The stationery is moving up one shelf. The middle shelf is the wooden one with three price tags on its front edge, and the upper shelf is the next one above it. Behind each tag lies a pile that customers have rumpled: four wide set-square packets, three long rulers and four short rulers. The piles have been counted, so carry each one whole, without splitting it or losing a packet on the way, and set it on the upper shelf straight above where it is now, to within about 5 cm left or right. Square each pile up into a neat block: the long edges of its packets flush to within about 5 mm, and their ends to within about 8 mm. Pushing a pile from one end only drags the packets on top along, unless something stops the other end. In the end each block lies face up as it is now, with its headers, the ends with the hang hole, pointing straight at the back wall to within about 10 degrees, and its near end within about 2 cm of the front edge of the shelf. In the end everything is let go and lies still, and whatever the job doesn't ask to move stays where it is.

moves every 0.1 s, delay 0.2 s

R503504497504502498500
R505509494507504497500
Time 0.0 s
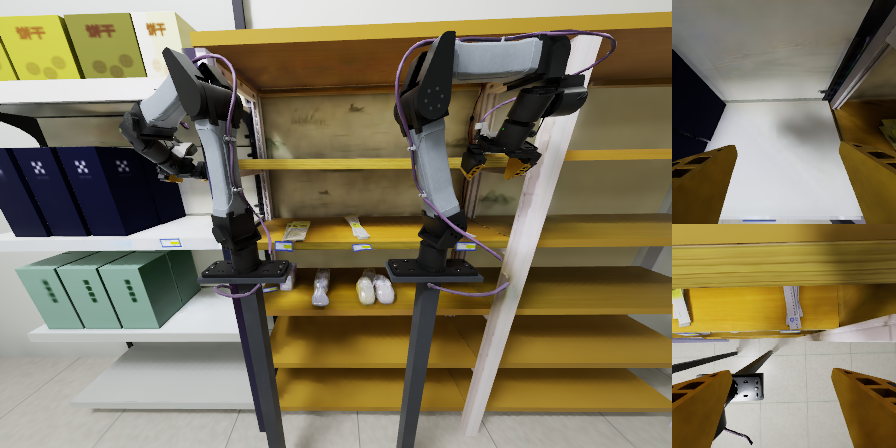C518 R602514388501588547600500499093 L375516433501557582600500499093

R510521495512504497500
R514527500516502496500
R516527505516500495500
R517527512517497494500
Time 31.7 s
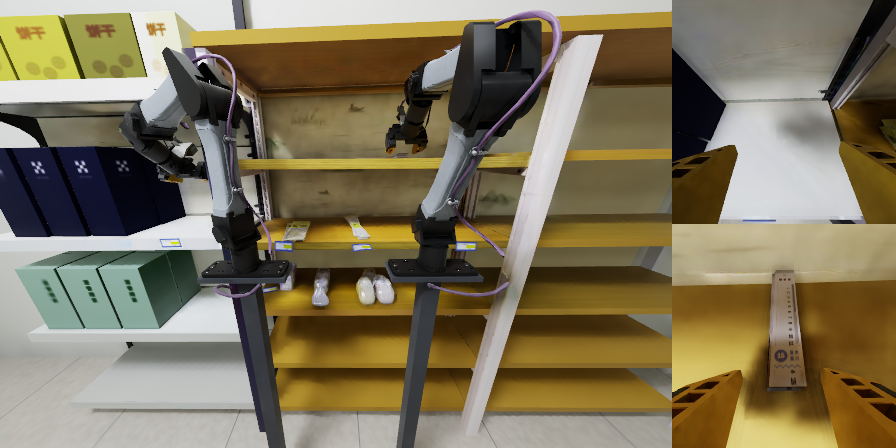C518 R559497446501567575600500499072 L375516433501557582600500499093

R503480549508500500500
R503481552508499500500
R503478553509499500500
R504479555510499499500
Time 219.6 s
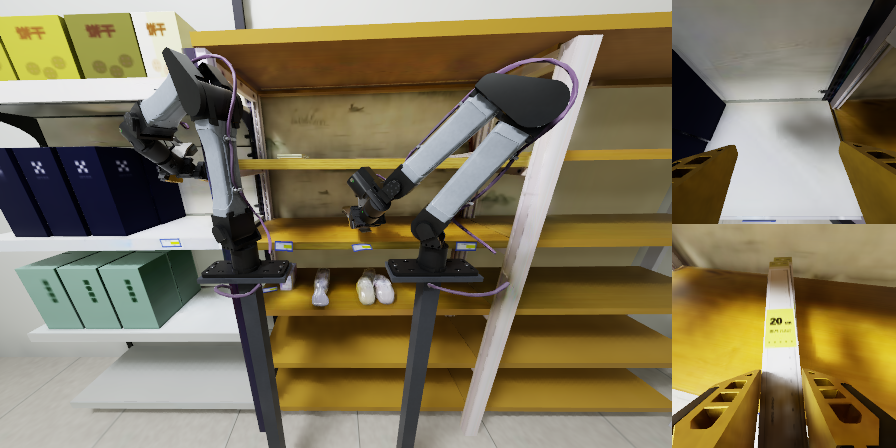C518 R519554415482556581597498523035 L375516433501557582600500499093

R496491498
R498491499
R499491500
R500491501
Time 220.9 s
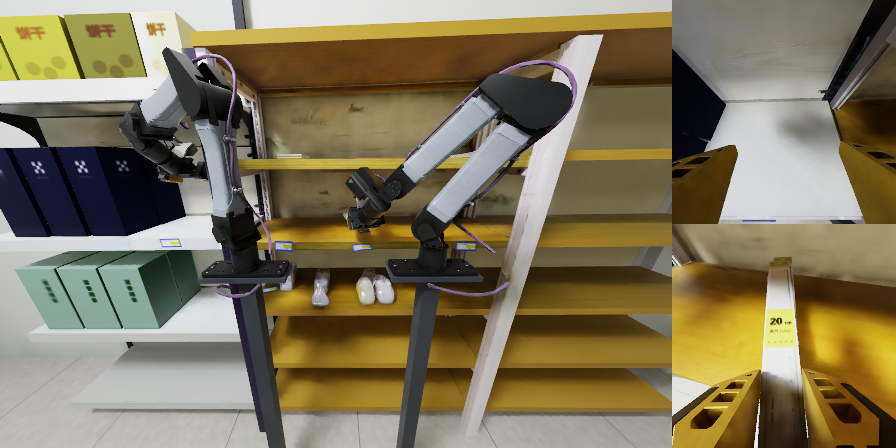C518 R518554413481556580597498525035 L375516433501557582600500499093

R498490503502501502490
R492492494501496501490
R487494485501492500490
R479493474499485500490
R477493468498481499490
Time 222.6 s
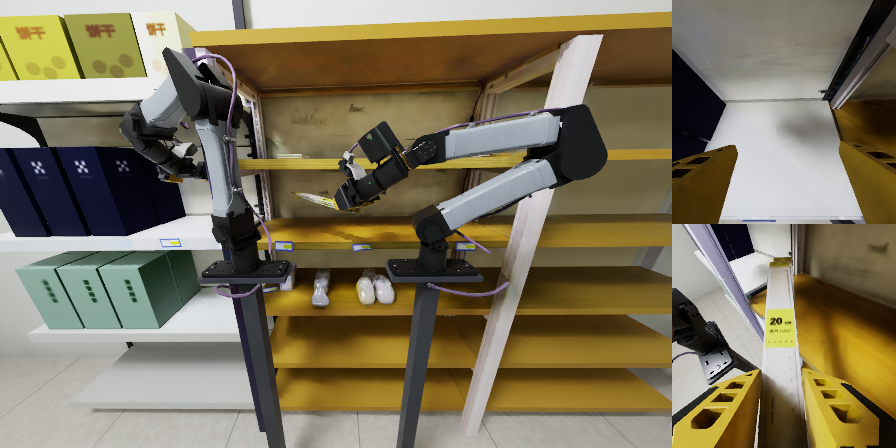C518 R503526383427554543556510582035 L375516433501557582600500499093

R510447459501472501490
R512436472504481504490
R514432483506489507490
R516434501506500506490
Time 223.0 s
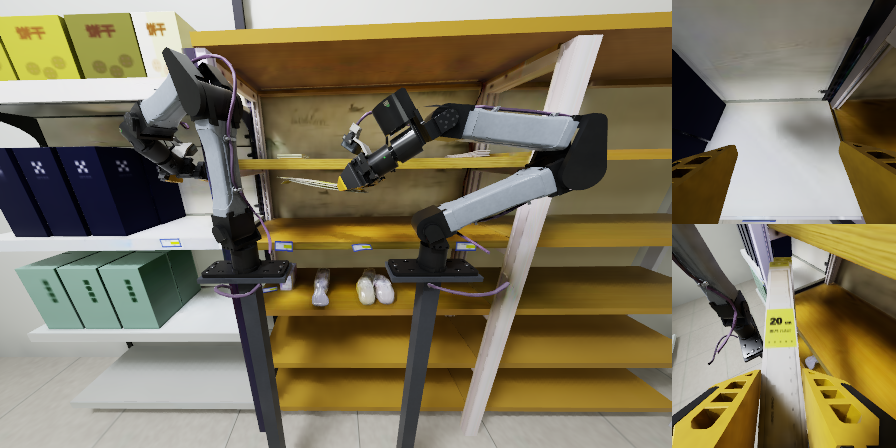C518 R505511375419551528538511592035 L375516433501557582600500499093

R517439514506509505490
R519455529505518501490
R520469537504523497490
R524484541502526494490
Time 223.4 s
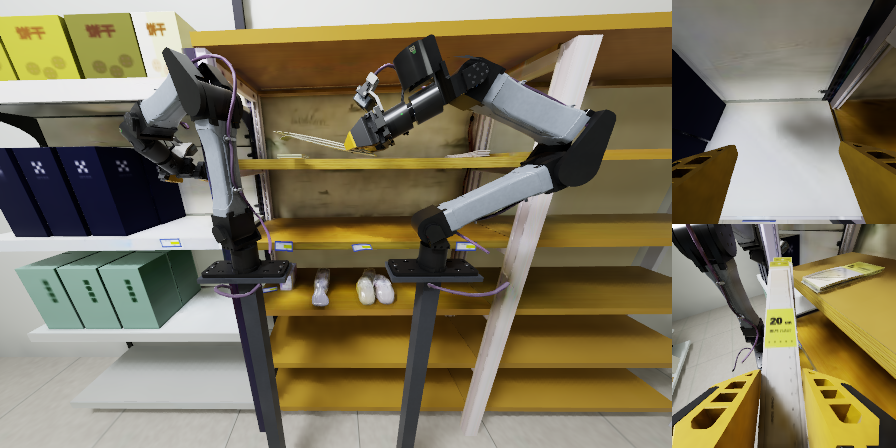C518 R509489376415541532539510591035 L375516433501557582600500499093

R525489539500526494490
R528493538499525494490
R530494536499525495490
R532494534499524496490
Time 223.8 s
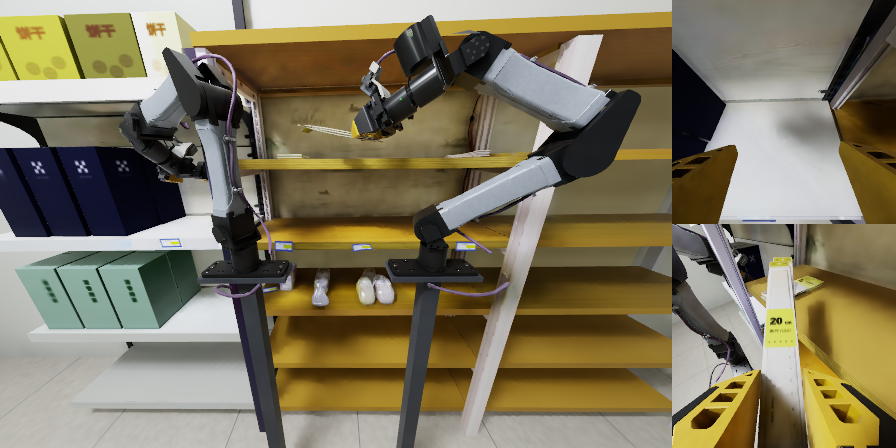C518 R516486389430545556565506576035 L375516433501557582600500499093

R531495530499521497490
R522495520500514498490
R520495518500511498490
R520494519500511498490
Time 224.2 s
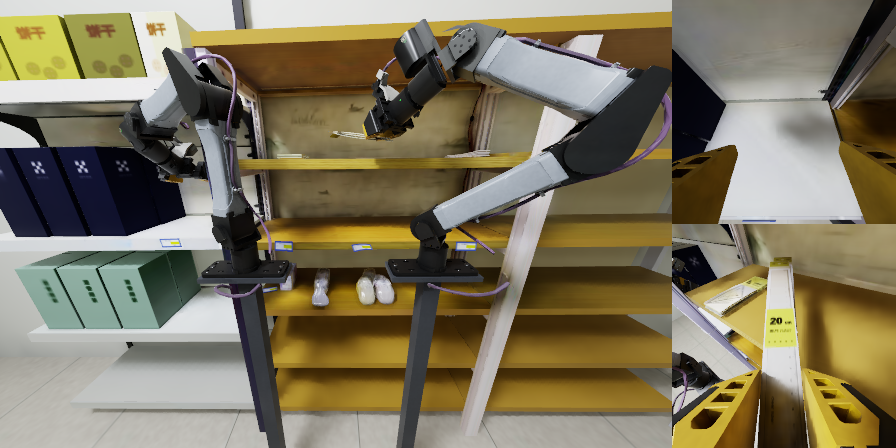C518 R528486402454549574586504551035 L375516433501557582600500499093

R519493518500510498490
R519493518501510499490
R520494520501509499490
R518493519502509499490
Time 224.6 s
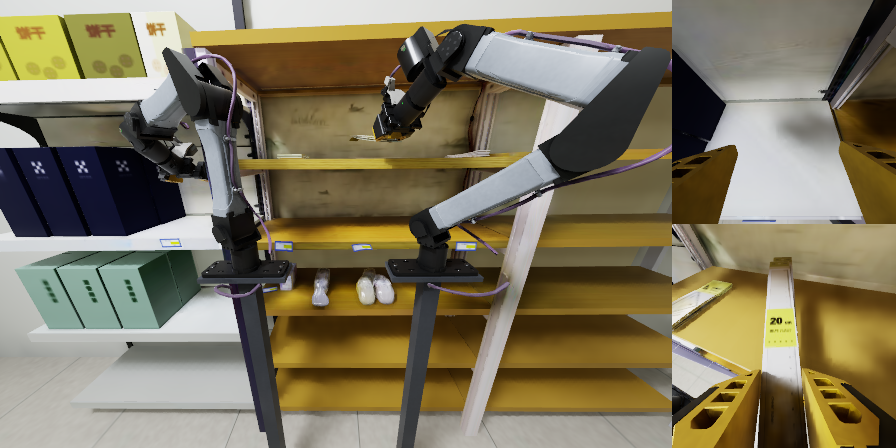C518 R536487409469551580594502535035 L375516433501557582600500499093

R519494522502509499490
R518494525503508500490
R522493527503510500490
R524494528503510500490
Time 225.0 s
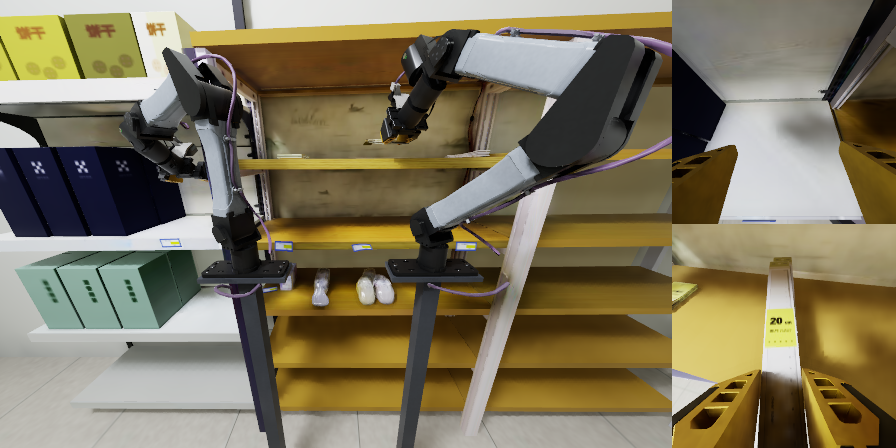C518 R545488414483554582598501520035 L375516433501557582600500499093

R524497528503508500490
R527498530503509500490
R521505527502506499490
R511513524501501499490
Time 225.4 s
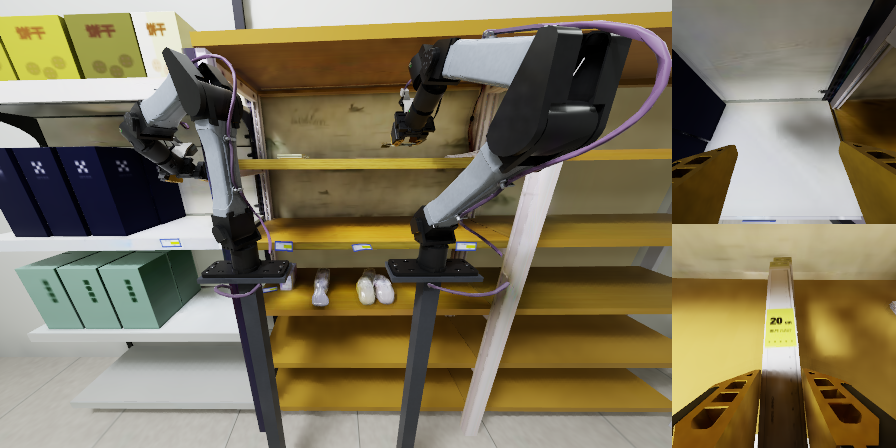C518 R556489421499556583600500500035 L375516433501557582600500499093

R502518519501498500490
R498517516501496500490
R496507513503496500490
R496504512504496500490
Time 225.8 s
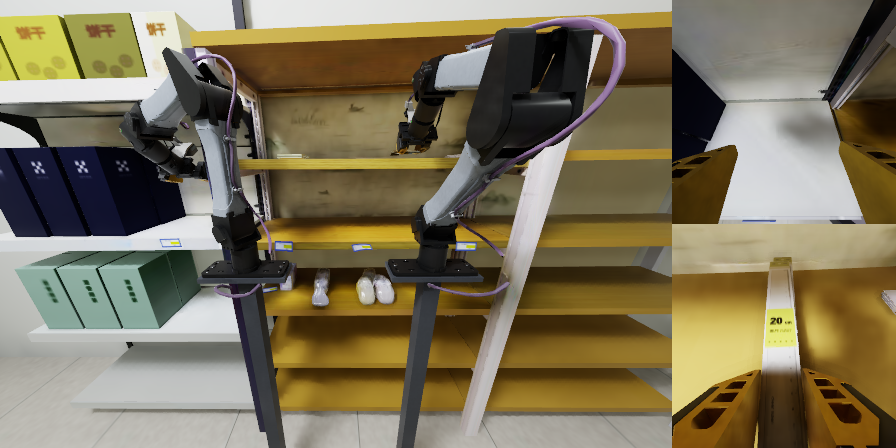C518 R560497426504560580600499496035 L375516433501557582600500499093

R497506511503497500490
R497510509501497500490
R497513507499497500490
R497514504498497500490
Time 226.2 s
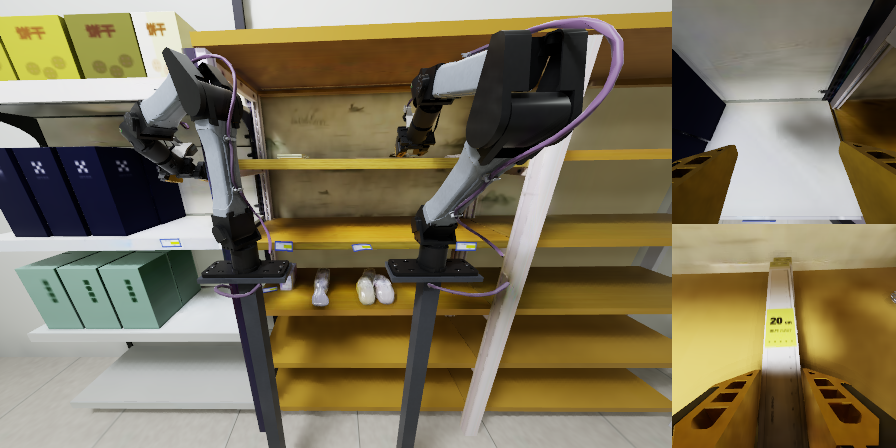C518 R560497429503556583600500496035 L375516433501557582600500499093

R497514502497497500490
R497515500496497500490
R497510499495497500490
R497504498495497500490
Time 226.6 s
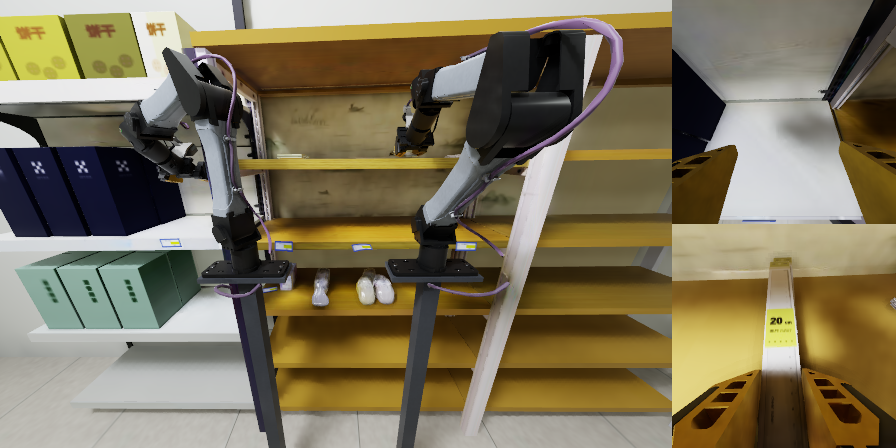C518 R560497430503554584600500496035 L375516433501557582600500499093

R497504498495497500490
R497504498495497500490
R497504498496497500490
R497504498496497500490
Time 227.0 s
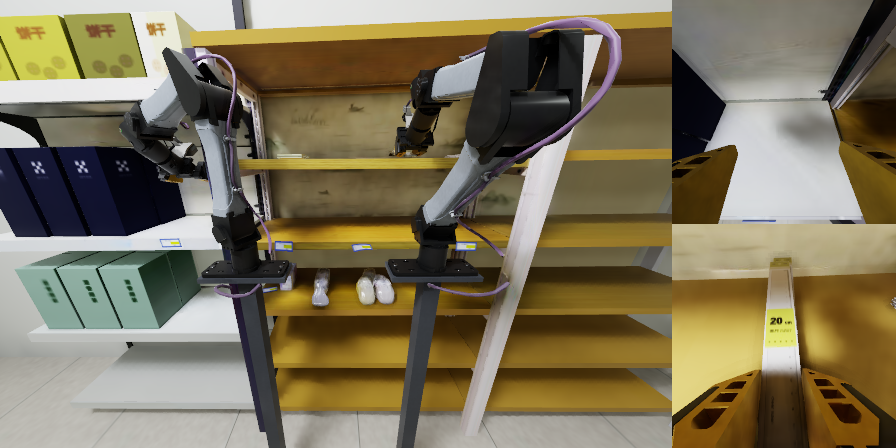C518 R560497430503555584600500496035 L375516433501557582600500499093

R497504498496497500490
R497504498496497500490
R497503498496497500490
R497504498496497500490
R497503498497497500490
R497503497498497500490
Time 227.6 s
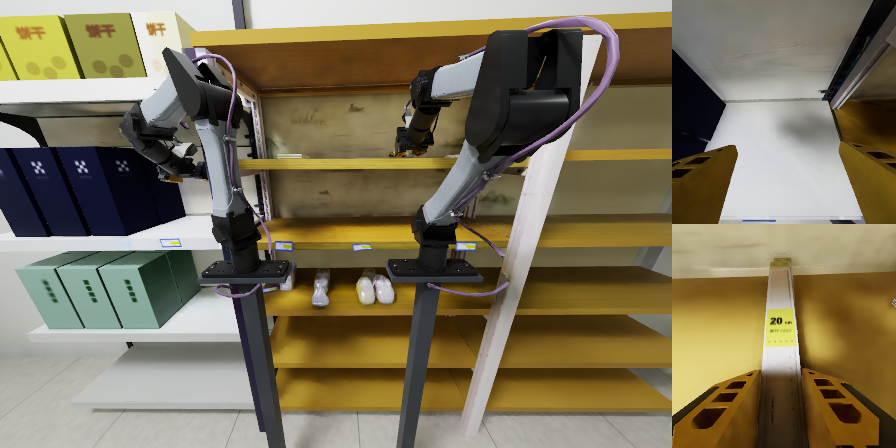C518 R560497431503556583600499497035 L375516433501557582600500499093

R497503497498497500490
R497503498498497500490
R497503497498497500490
R497508497498497500490
R497513497498497501490
R498514498498497501490
R498518499497497500490
R498521498496498500490
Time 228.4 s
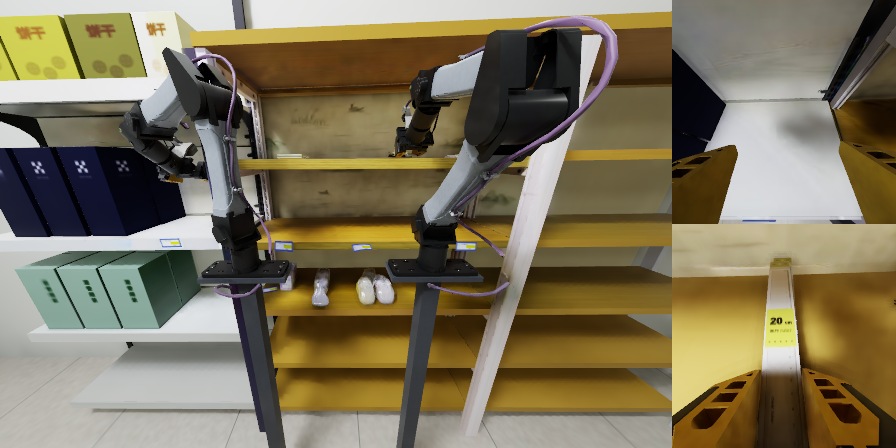C518 R560497431502555584600500498034 L375516433501557582600500499093

R498514497496498499490
R498509497495498500490
R498509497494498500490
R498510497494498499490
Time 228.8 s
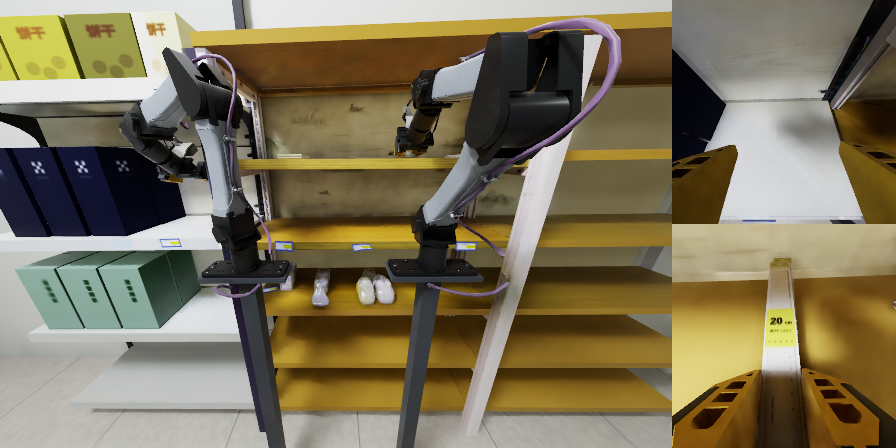C518 R560497431502553585600500498034 L375516433501557582600500499093

R498509497494498499490
R498509497495498499490
R498509497495498500490
R498509497495498500490
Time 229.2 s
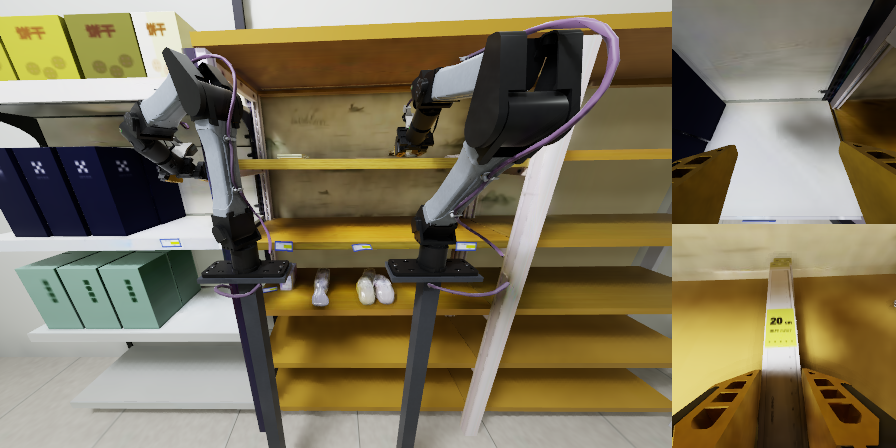C518 R560497431502554584600500498034 L375516433501557582600500499093

R498509497495498499490
R498508497495498499490
R498509497495498500490
R498509497495498500490
R498508497495498499490
R498509497495498499490
R498508497496498500490
R499504498498498499532
R500499499500498499532
R500499486501498499527
R499498474502498500500
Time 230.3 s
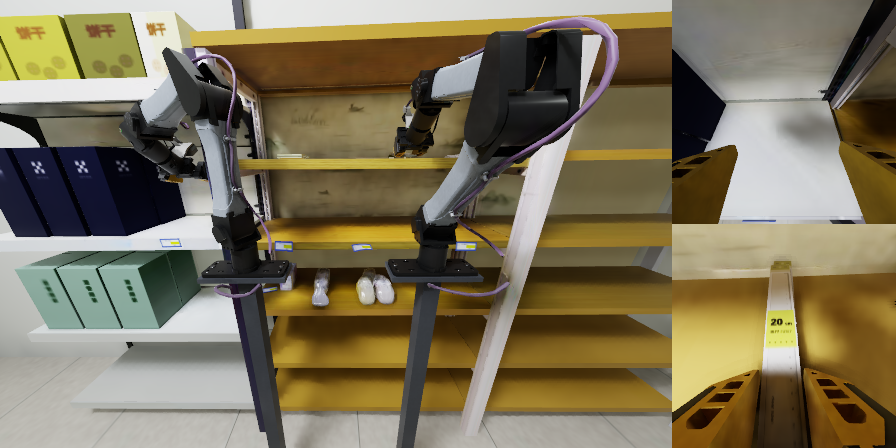C518 R560497430502555584600500498064 L375516433501557582600500499093

R498501464502498500500
R497502460503498500500
R497506464
R498509473
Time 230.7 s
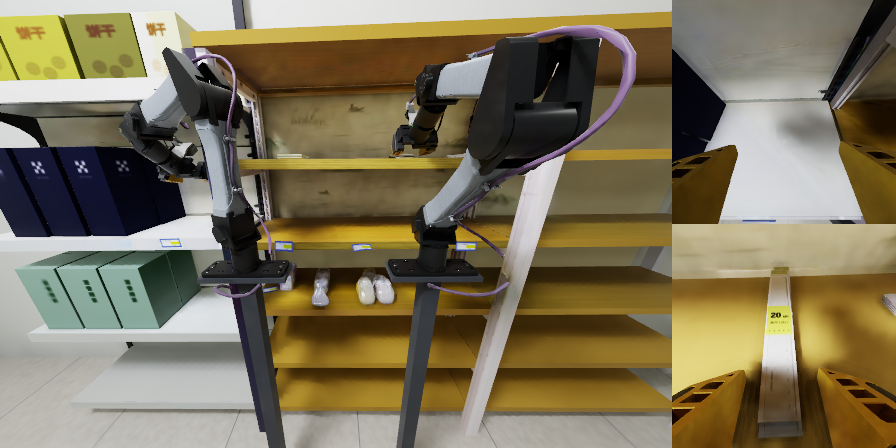C518 R560495420502550587600500497066 L375516433501557582600500499093

R498514480497498500500
R498516484498498500500
R497515485499497500500
R497511487
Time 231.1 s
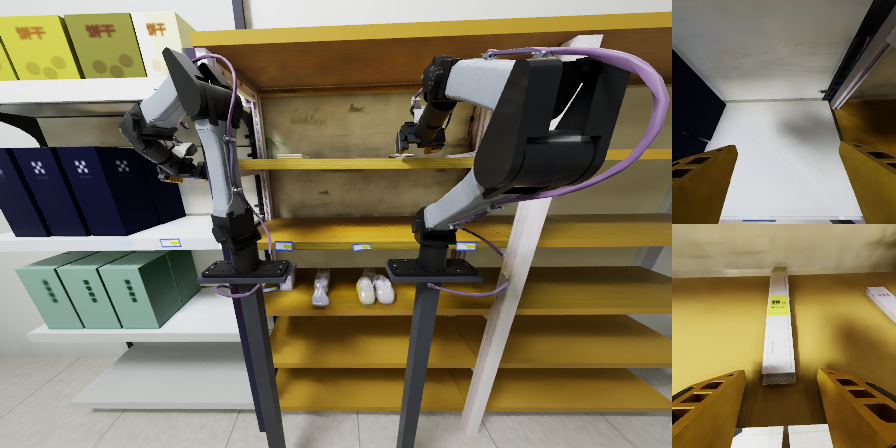C518 R560497414503550587600500497066 L375516433501557582600500499093

R497509489
R496509491
R496506493499497500500
R496502495498498500500
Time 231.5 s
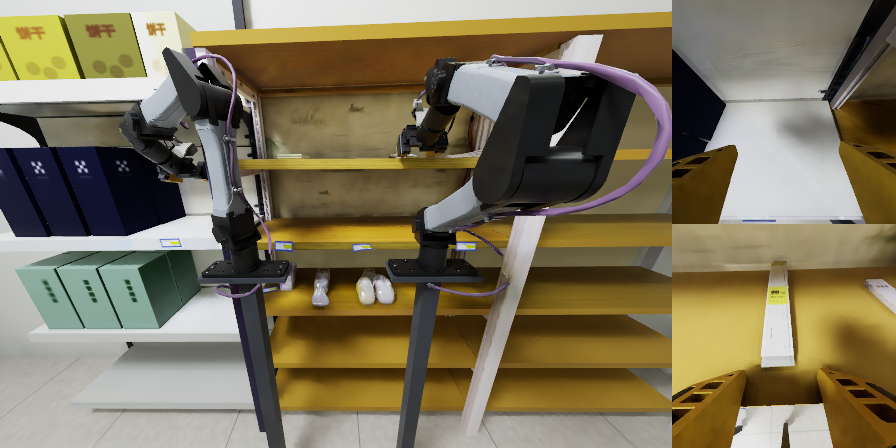C518 R560497411503548587600500497066 L375516433501557582600500499093

R497502496498498500500
R497502496
R497502496
R498502496
R497502496
R497502496
R498502496
R497502496
R498502496
R498502496
R498502496
R498502496
R498502496
R498505496498498500460
R498508496498498500460
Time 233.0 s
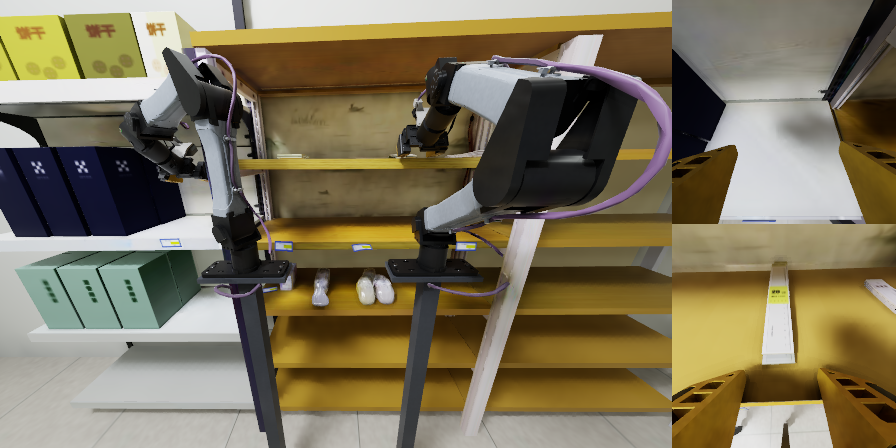C518 R560497411502548587600500498056 L375516433501557582600500499093

R498508496498498500460
R498508496498499500473
R498506503498499500486
R499503510
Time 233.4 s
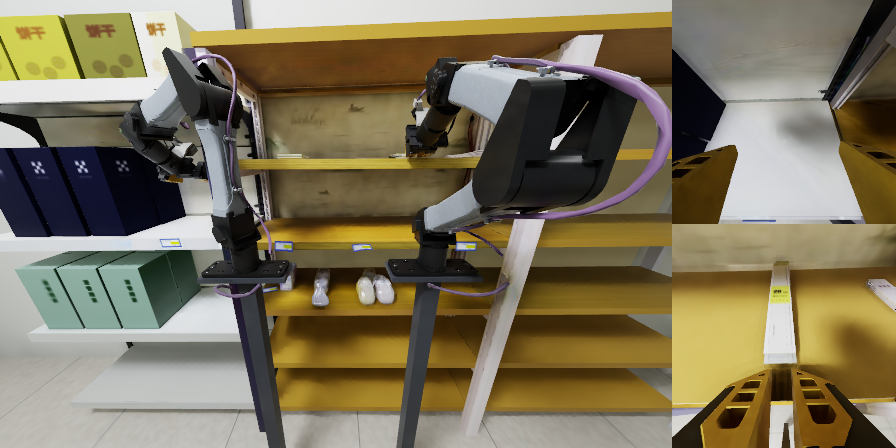C518 R560497411501548587600500498000 L375516433501557582600500499093

R499503516
R499503522
R499503523
R499503523
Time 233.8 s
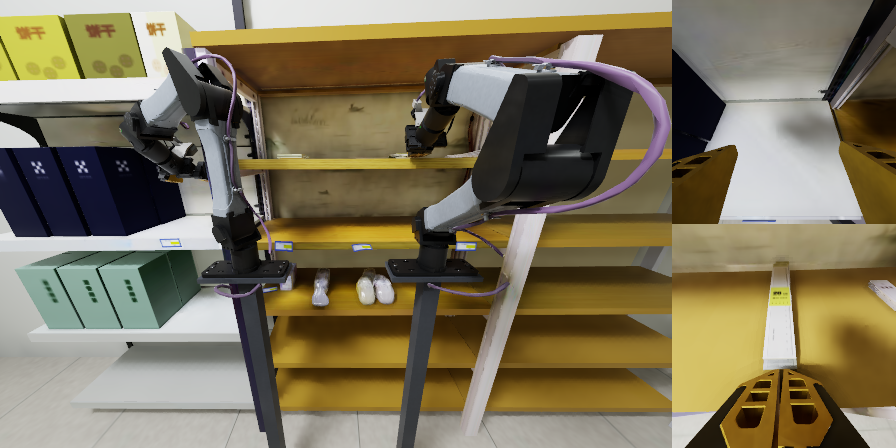C518 R560498415501549587600500498000 L375516433501557582600500499093

R499503523
R498503523
R498503517
R499503515
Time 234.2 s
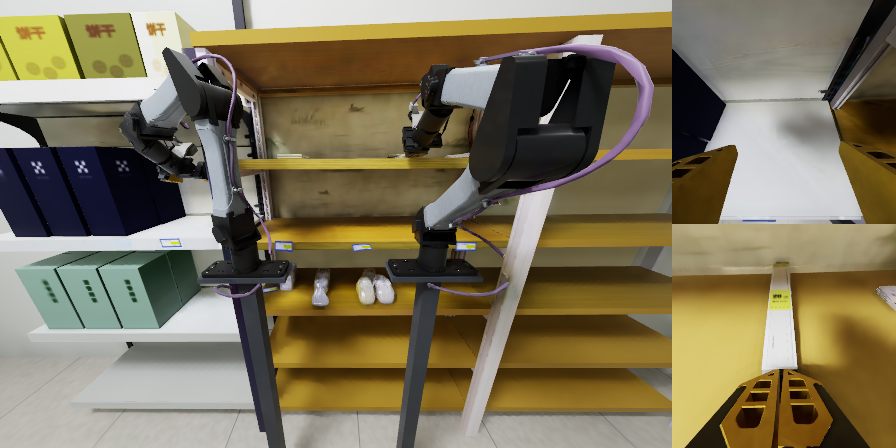C518 R560498422501550587600500499000 L375516433501557582600500499093

R499503513
R499503513
R499503512
R499503509
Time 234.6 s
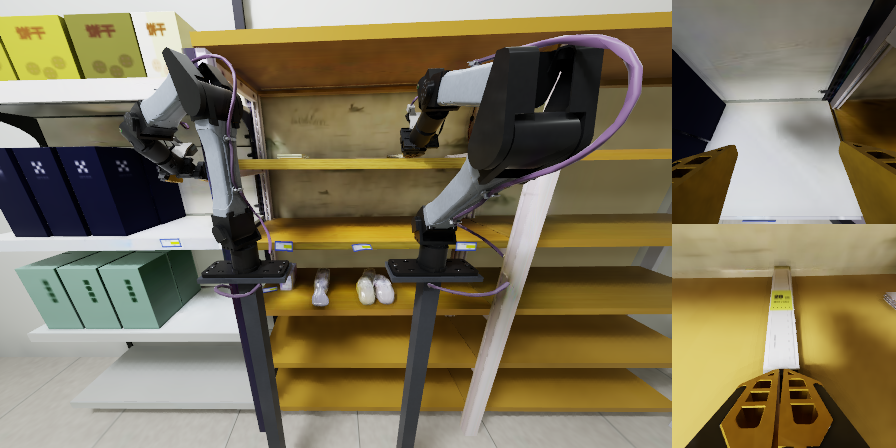C518 R560498425501550587600500499000 L375516433501557582600500499093

R499503509
R499503509
R499503509
R499503506
R499502503
R499501500
R499501499
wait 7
R499497490499500500540
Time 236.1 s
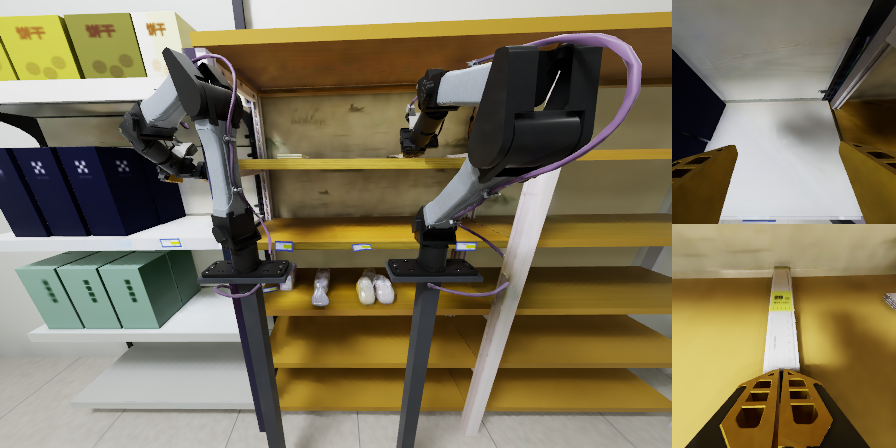C518 R560498425501550587600499499000 L375516433501557582600500499093

R500493480499500500540
R500481483495500501540
R500469490491499501534
R500470511493500501525
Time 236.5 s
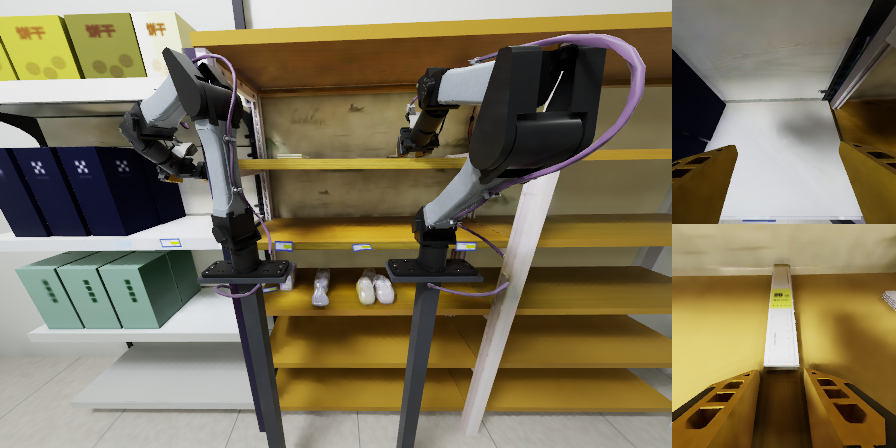C518 R560497421501552585600499499047 L375516433501557582600500499093

R500487530493500500509
R500505534493500500500
R501503538496500501500
R501493541
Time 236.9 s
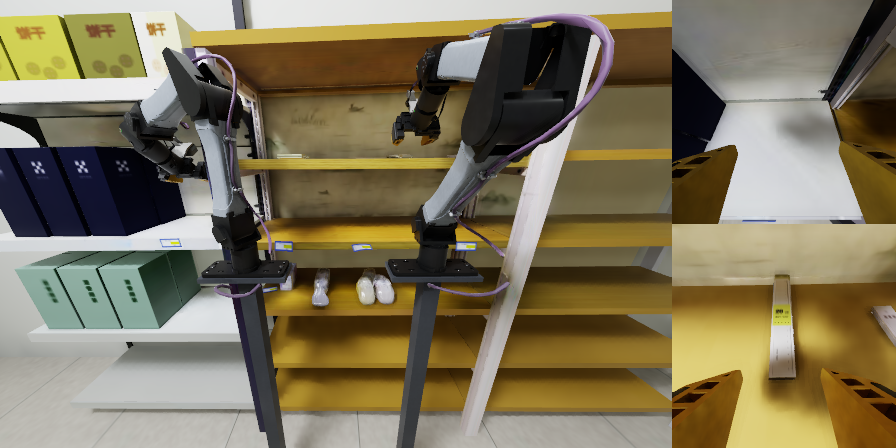C518 R560492430501562578600499499072 L375516433501557582600500499093

R501487543505500500500
R501483547507500500500
R501482550508500500500
R501482550508500500500
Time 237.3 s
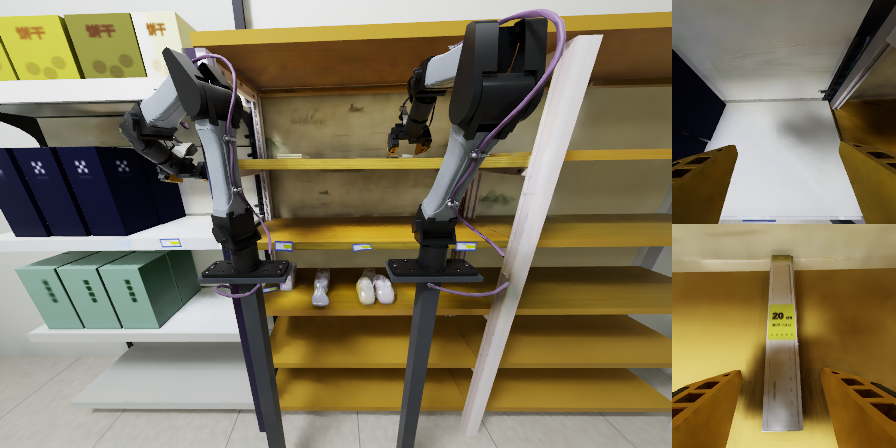C518 R560495440501567574600500499072 L375516433501557582600500499093

R501484551508500500500
R501484552508500500500
R501484551508500500500
R501486551508500500500
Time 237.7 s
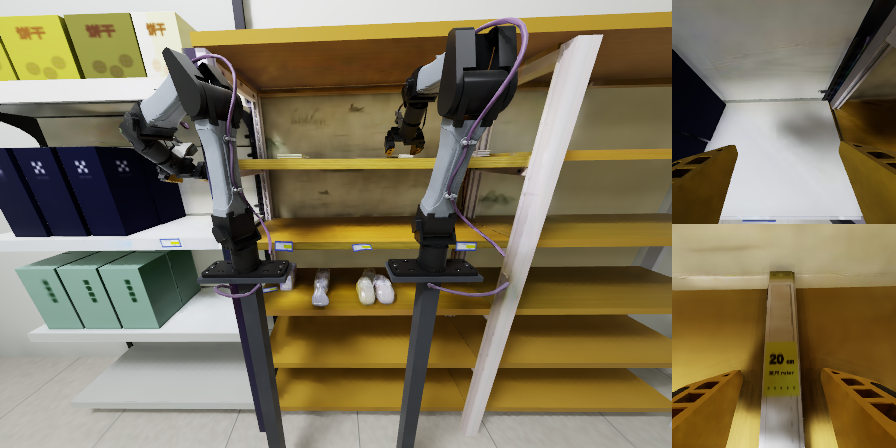C518 R560496454501568573600500499072 L375516433501557582600500499093

R501488551507500500500
R501489546507500500500
R501496536507500500500
R500503525507500500500
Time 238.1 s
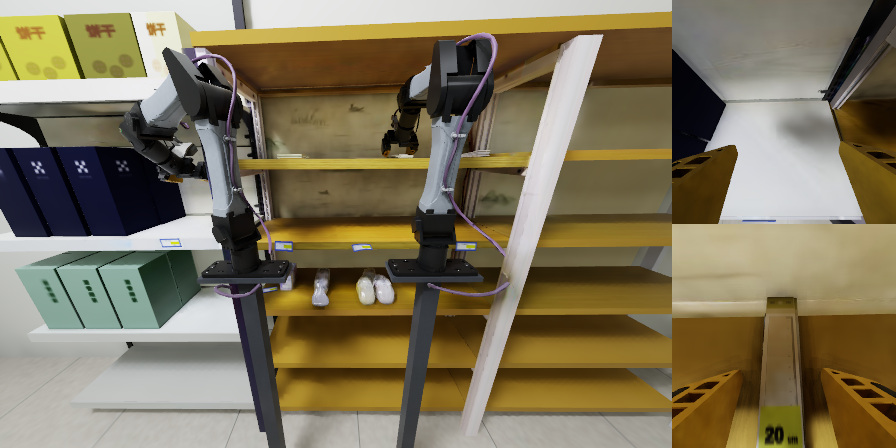C518 R561497468501569573600500500072 L375516433501557582600500499093

R500500518507500500500
R500507515506500500500
R501512513505500500500
R501515512504500500500
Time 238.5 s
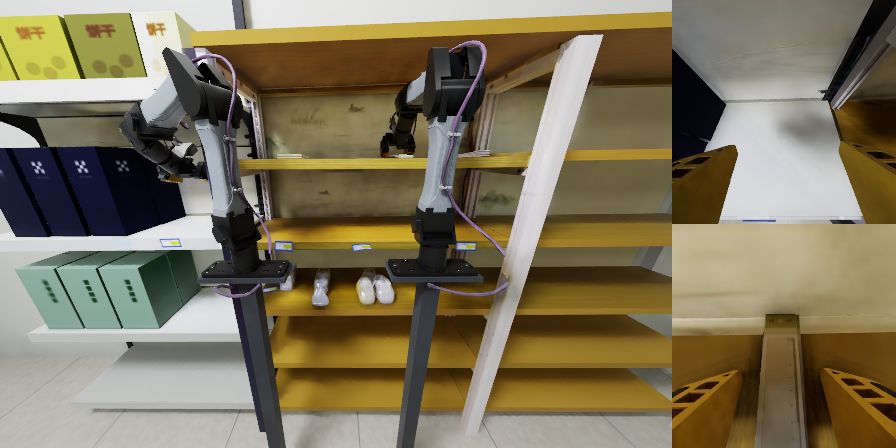C518 R561498472500567575600500500072 L375516433501557582600500499093

R501514509
R501514504
R501513502
R501506501
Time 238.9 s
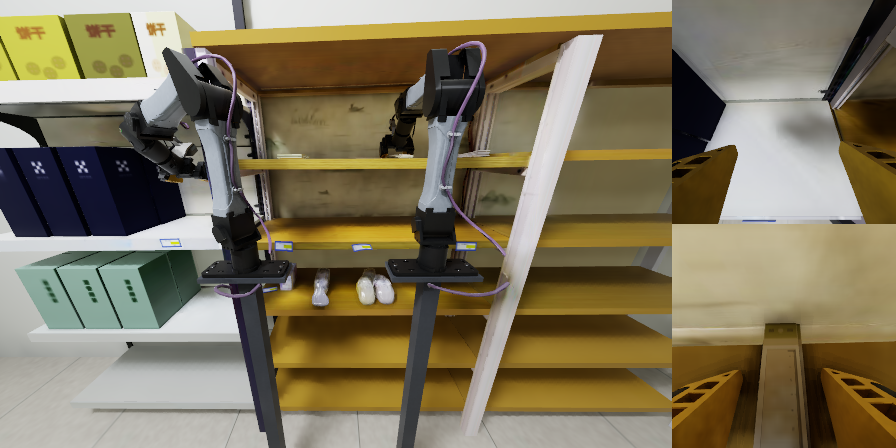C518 R561499475500562578600500499072 L375516433501557582600500499093

R501497500
R501497500
R501498501
R501499502
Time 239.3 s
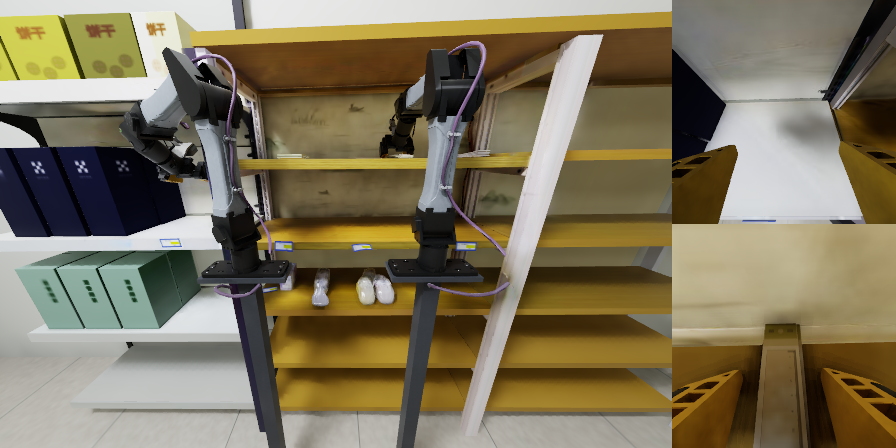C518 R561498474500564577600500499072 L375516433501557582600500499093

R501499503
R501497504
R501498504
R501498504
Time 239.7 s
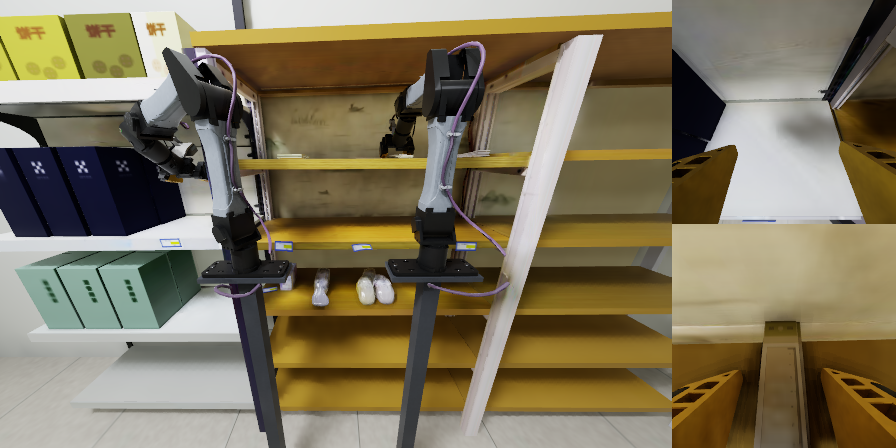C518 R561499474500565576600500499072 L375516433501557582600500499093

R501497504
R501497504
R501497504
R501498504
R501497504
R501498504
R501497503
R500498501500500500460
R500499500500500500460
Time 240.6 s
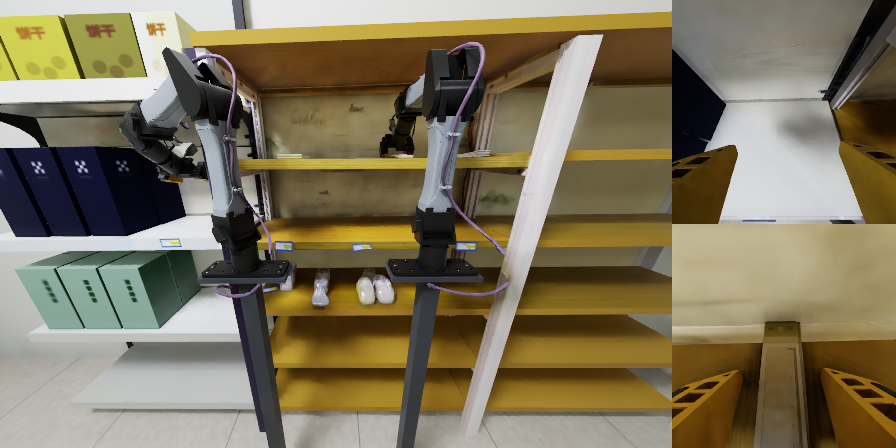C518 R561499474500565576600500499063 L375516433501557582600500499093

R500499500500500500460
R500501500500500500465
R500501500500500500466
R500501500500500500466
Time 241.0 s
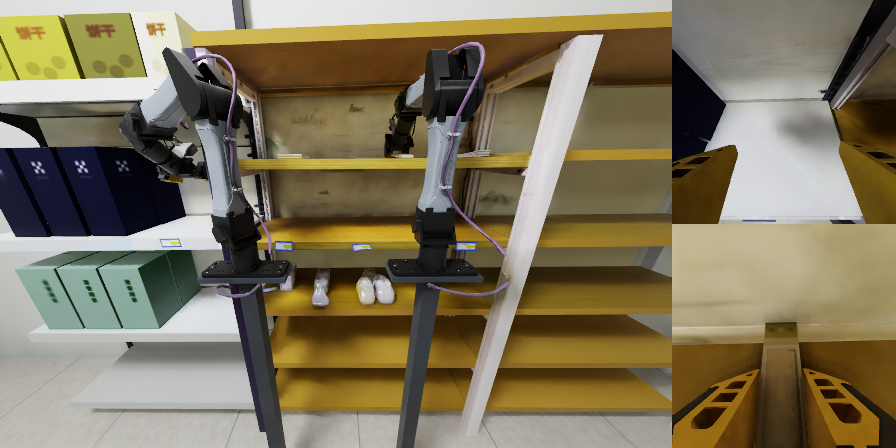C518 R561498474500565576600500499035 L375516433501557582600500499093

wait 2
R500496500500500500532
R500491500501500500532
R500491487501500500527
R501489475
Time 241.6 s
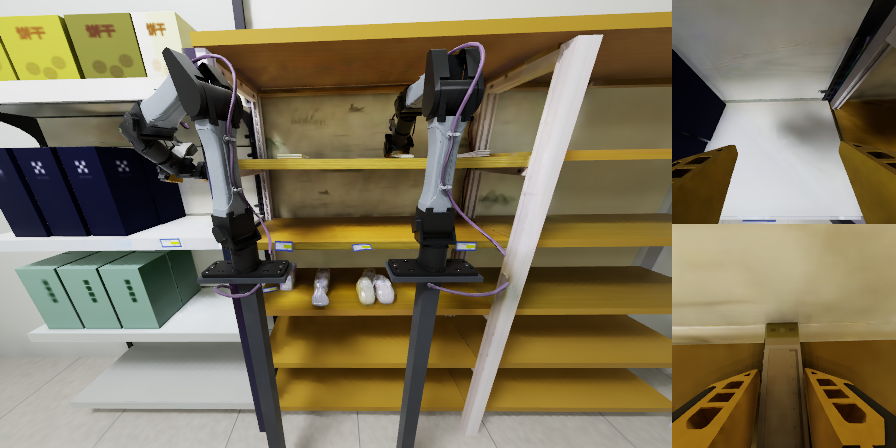C518 R561499474500565576600500499064 L375516433501557582600500499093

R501490461503500500500
R500491451504500500500
R501491458505500500500
R501494461504500500500
